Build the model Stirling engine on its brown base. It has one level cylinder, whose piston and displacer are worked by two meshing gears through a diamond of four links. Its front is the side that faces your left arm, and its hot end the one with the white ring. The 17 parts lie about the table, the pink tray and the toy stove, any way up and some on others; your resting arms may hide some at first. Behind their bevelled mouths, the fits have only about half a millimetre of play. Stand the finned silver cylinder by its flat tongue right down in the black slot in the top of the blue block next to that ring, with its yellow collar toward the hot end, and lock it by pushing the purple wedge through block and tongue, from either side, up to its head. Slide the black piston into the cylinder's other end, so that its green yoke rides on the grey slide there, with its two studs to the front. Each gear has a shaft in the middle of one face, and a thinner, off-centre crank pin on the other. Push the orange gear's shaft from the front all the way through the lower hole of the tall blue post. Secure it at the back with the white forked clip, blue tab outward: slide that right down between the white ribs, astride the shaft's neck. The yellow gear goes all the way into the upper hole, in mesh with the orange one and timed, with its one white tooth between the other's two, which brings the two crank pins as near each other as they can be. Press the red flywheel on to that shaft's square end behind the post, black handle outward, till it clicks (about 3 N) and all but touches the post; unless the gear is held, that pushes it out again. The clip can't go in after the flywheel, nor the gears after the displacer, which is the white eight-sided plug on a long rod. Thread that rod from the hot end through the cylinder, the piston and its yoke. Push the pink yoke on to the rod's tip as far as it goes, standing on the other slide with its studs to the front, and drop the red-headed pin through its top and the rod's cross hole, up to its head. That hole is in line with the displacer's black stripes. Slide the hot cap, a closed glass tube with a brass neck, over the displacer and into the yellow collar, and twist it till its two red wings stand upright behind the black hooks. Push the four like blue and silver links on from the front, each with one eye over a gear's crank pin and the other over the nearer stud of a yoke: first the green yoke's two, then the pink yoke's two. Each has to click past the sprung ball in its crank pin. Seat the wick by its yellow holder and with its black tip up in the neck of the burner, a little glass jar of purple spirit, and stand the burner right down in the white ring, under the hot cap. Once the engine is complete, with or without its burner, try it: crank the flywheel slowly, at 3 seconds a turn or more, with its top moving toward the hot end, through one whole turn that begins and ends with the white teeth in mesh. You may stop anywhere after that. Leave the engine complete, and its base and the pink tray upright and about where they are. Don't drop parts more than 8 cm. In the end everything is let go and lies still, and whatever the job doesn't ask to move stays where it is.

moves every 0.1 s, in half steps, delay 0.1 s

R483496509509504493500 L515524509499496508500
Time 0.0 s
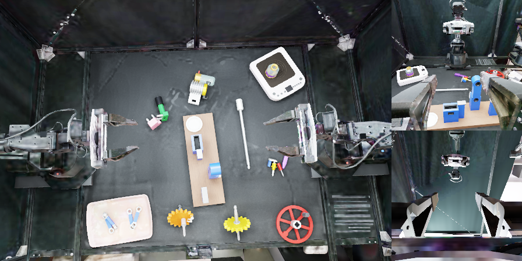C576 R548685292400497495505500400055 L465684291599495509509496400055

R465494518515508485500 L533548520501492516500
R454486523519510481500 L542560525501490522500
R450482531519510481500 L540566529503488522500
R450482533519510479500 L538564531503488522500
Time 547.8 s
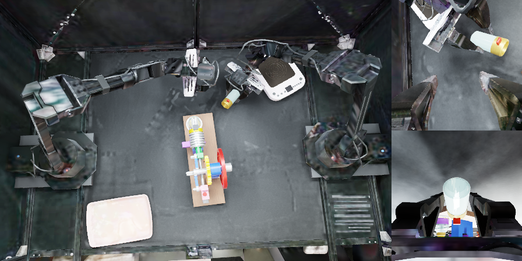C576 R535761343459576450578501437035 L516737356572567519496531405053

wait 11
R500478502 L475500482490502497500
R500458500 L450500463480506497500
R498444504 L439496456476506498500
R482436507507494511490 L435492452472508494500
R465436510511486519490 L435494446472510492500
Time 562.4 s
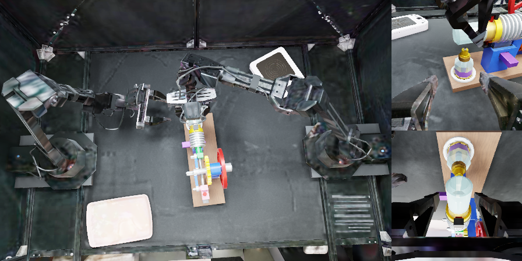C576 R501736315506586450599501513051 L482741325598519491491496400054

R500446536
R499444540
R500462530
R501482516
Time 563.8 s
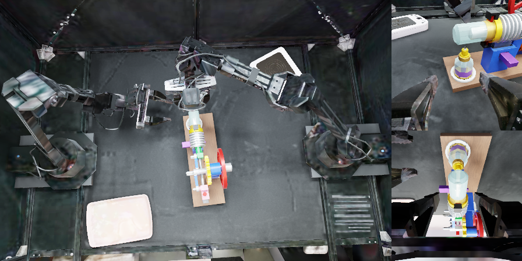C576 R500727321506586449599501513051 L482741325598519491491496400054

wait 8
R508454499505506508477 L485462483498506504466
R516408501509512517477 L472424466495512508466
R509392493512520525487 L471432452499514518478
R501406480512522527500 L474470442504514528500
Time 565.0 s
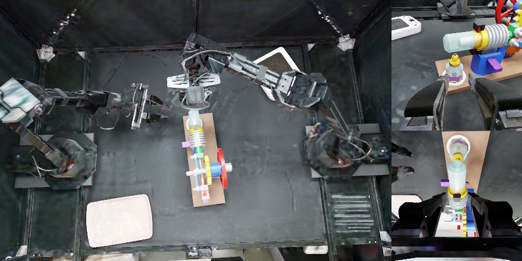C576 R502718321499588452599506509030 L479734321596522485486493401022

R495438480511518521500 L481494451504510526500
R488452467511520521500 L486512445508510531500
R481456453511524523500 L482526443510508537500
R474456444510528529500 L479536447517504541500
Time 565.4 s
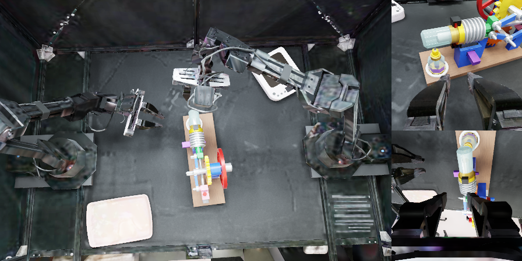C576 R501705318480589460598520496029 L475733312590539480482492402020

R472460440508528533500 L477542452521500541500
R472470444506530532500 L476542468528496538500
R473476446504530532500 L475540478532494534500
R476478444500528534500 L480532495536488526500
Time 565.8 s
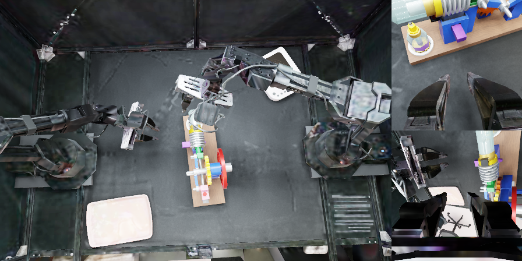C576 R497697308456584470589540479029 L471740303577563487483499401020

R477482446500528534500 L484526503539486521500
R481488447496528534500 L493514512541484513500
R485490447496526534500 L499504516544484507500
R489492447494524536500 L507490518542484497500
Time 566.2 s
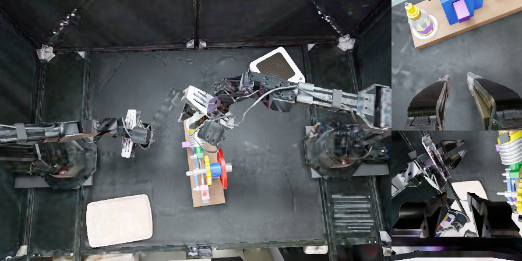C576 R495692299434572479574557464029 L468744303569572508490521403020

R493496449492522536500 L515478517543484489500
R499498452488520535500 L525466514543490479500
R505500452488520537500 L534454508544496473500
R511502453486518537500 L538452501538498468500
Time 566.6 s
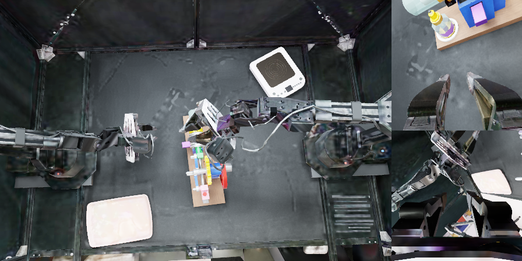C576 R495689291417554486553569451029 L470740306571562531501544410020

R515504451486514537500 L541448493534498466500
R523508453484510537500 L543446481531502462500
R529510454484508537500 L544446471525504460500
R537514454482506537500 L545450461521510457500
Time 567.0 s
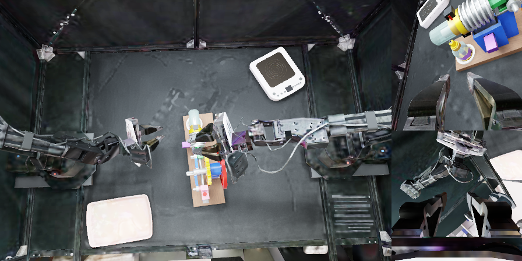C576 R500687284405531489531573439029 L477731304582539542513559420020

R543516457478506537500 L543454453517514457500
R553520457476502536500 L542466443511520457500
R559524460476498534500 L542476435507524458500
R565530462478494533500 L541500433500528464500
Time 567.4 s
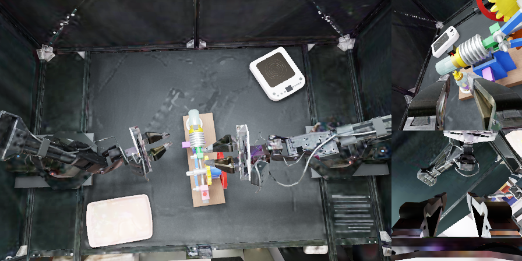C576 R510688277401506490511568427029 L484725296592515537521561424020

R568532464480492531500 L541520433496530468500
R550530471487492521500 L531518450496524476500
R548534475487492517500 L526534464491520485500
R552544477487490515500 L522552473485520491500
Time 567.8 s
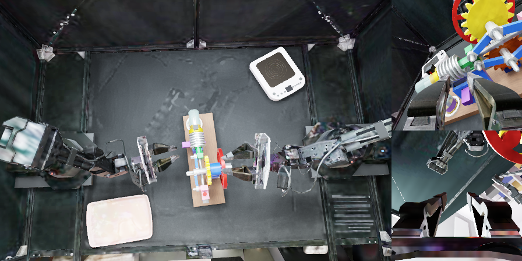C576 R521690273402486488501559419029 L489730287597501523518557420020

R554548475487488513500 L519562483484518495500
R554556477489486509500 L514536495490510495500
R555568480490486505500 L510510499494504496500
R553568483490486503500 L508494499496500494500
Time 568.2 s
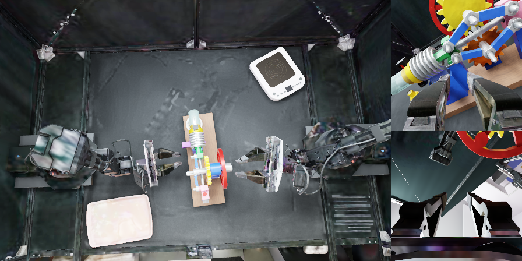C576 R531695272404474485500551414029 L491739284599502514511551415020

R541578489494488496500 L506492502498500494500
R530592496499492488500 L506492502
R524600498501492484500 L506492502
R516574497501494488500 L504494504
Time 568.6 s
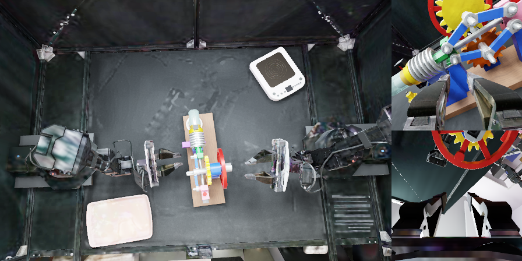C576 R539708272405475482505546411029 L492739283599500513511550414020

R508574503503498484500 L502496502
R499586508505500478500
R497596514506502474500
R499578512505502478500
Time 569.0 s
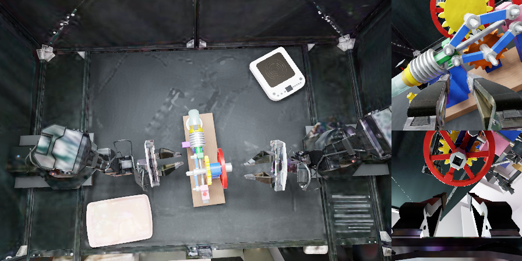C576 R539717273403481482508547412029 L492738284599500513512550414020

R501568508505502482500
R499562508505502482500
R499558510505502482500
R499550508503502486500
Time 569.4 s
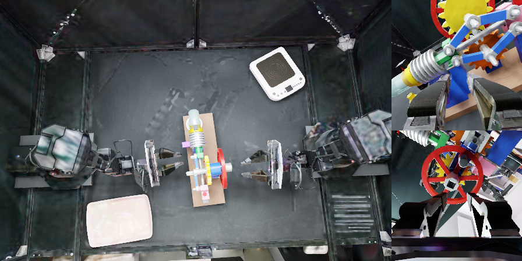C576 R539726275402490484509549413029 L492738284599500513512550414020

R500546506503500486500
R500540502503500488500
R500538504501500490500
R500536500501500490500
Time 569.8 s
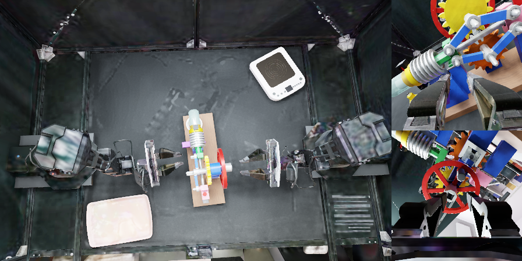C576 R538731277401495485510549414029 L492738284599500513512550414020

R500532502501500492500
R500532500503500492500
R498526500500498494500
R500520498500498494500
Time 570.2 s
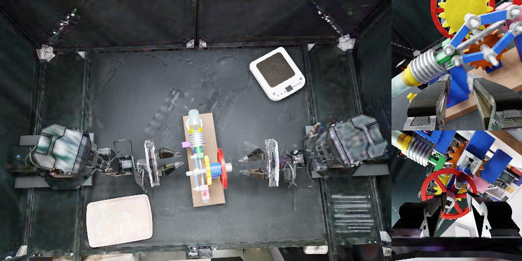C576 R538734277401498486511550414029 L492738284599500513512550414020

R500516498
R500516494
R500514494
R500512494
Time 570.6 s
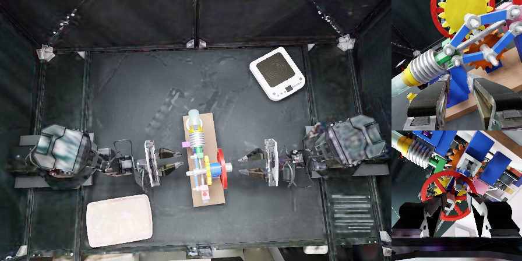C576 R538735278401499487511550414029 L492738284599500513512550414020

R500512496
R500508496
R500504498
hold
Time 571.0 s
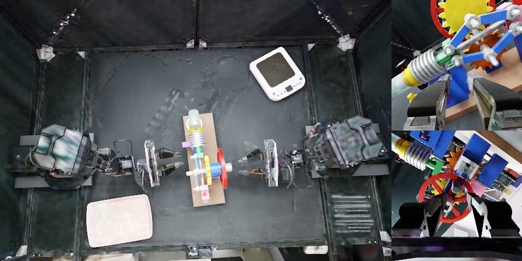C576 R538736277401500486513550414029 L492738284599500513512550414020

hold
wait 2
R486500499 L516500503
R468500496 L530500504
R474500498 L526502506
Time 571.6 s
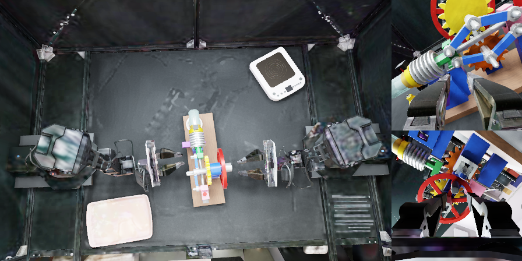C576 R537737277401500485513549414029 L494738284599499513512549414020

R476498498 L520504503
R474496498 L520504501
R478494499 L516504501
R480494499 L514504503
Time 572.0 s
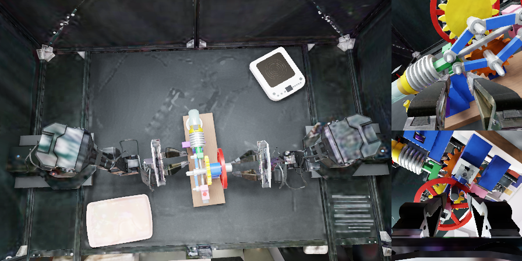C576 R532737276401501485513549414029 L497738284599499513512549414020

R482494497 L512504501
R482494499 L512502503
R484494499 L512502501
R490494499 L512504503
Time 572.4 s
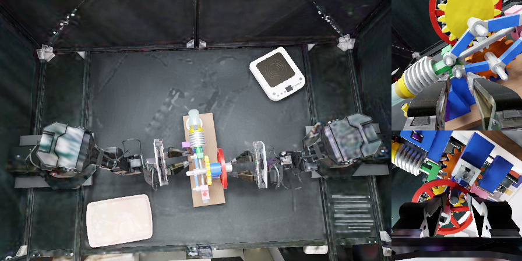C576 R529737276401501485513549414029 L499738285599499513512549414020

R494494500 L516502501
R496494500 L514504503
R498494500 L510502501
R498494500 L504502502
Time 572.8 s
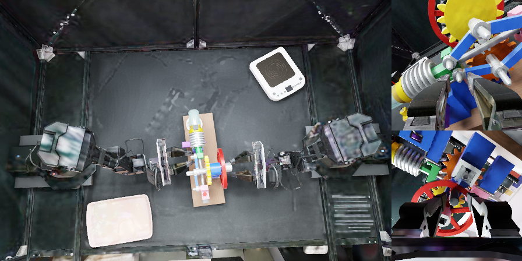C576 R529737276401501485513549414029 L502738285599499513512549413020

R498494500 L502504500
R498494500
hold
hold
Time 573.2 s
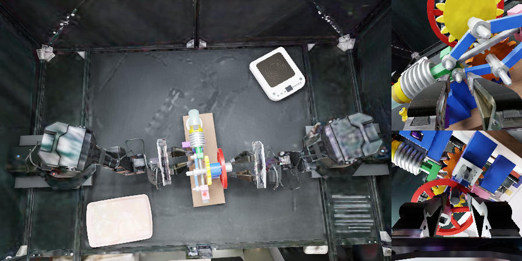C576 R528737276401501485513549414029 L502738285599499513512549414020

R500498500500500500471 L502500502500498500479
R500500500500500500471 L500500502500498500479
R500502500500500500485 L500502500500500502492
R500502502500500500486 L500502498500500502493
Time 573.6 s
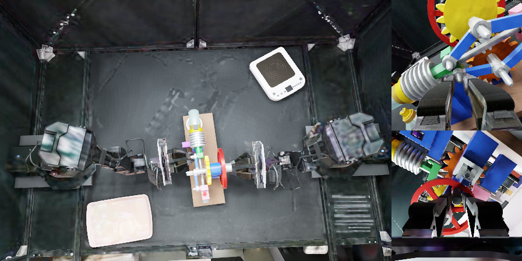C576 R528736276401500486513549414015 L502738285599499514512549414008

R500502500500500500486 L500502498500500500492
R500502500500500500486
hold
hold
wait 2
